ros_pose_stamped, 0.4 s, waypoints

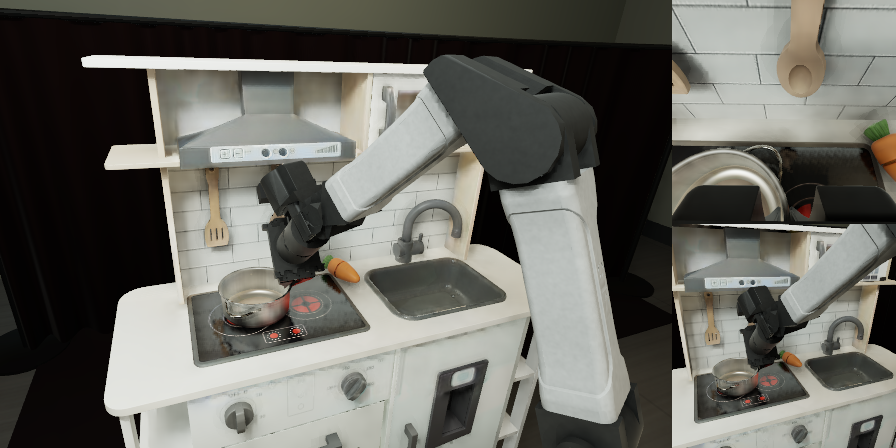R 459 170 46, 77 2 -63, 2 -100 0, 7. Camera -146 322 424, 86 -34 -39, -35 -94 4
pose: {position: {x: 0.4593, y: 0.1698, z: 0.0462}, orientation: {x: -0.903, y: -0.010, z: -0.429, w: 0.004}}
gripper: {position: 0.0066}

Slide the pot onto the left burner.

pose: {position: {x: 0.4481, y: 0.1877, z: 0.0510}, orientation: {x: -0.898, y: -0.010, z: -0.441, w: -0.001}}
gripper: {position: 0.0000}
